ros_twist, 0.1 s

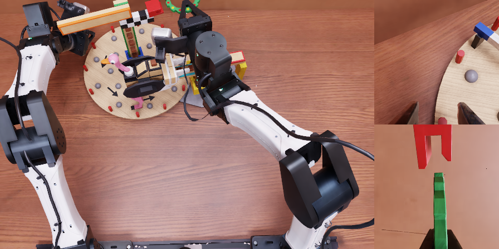R 532 3 301, 97 24 -1, -1 8 100, 6. L 617 295 88, 66 -33 -67, -46 -89 -1, 30. Camera 48 24 895, 32 -2 -95, -3 -100 1

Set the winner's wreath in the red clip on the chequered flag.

right_twist: {linear: {x: 0.000, y: 0.000, z: 0.000}, angular: {x: 0.00, y: 0.00, z: 0.00}}
right_gripper: {position: 0.000}
left_twist: {linear: {x: -0.004, y: -0.001, z: -0.014}, angular: {x: -0.01, y: 0.04, z: -0.01}}
left_gripper: {position: 0.030}
